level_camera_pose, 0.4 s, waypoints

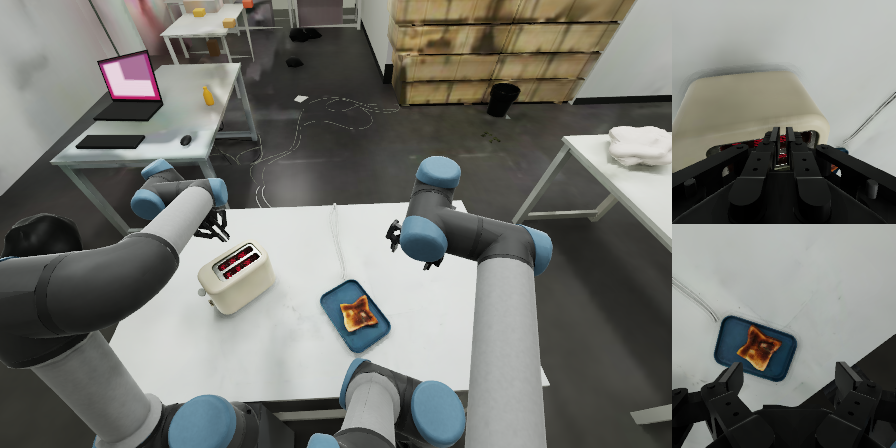R 188 621 422, 0 100 2, 79 1 -61, 85. L -392 757 606, 44 89 -14, 71 -25 66, 8. Camera 973, -1 75 66, 100 1 0
R547655355500600502579501439085 L402689402544589486571475566008

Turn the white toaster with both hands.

L394691401543590488563480575008
